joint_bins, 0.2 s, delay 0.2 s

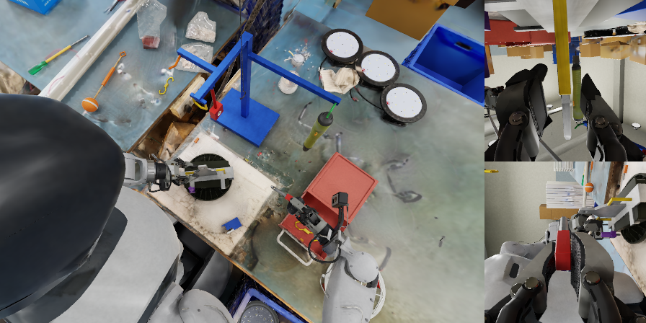R joints -71 -15 60 -85 71 -22 73, 372 -278 250, 22 97 -5, 4 -6 -100, 12. L joints 105 -44 -58 -134 -110 -2 25, 285 63 131, 60 -63 -50, 73 68 1, 26. Camera 190 -218 992, 25 18 -95, 58 -81 0

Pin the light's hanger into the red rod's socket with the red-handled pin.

128 128 128 128 128 128 128 0 122 122 131 133 129 129 130 48
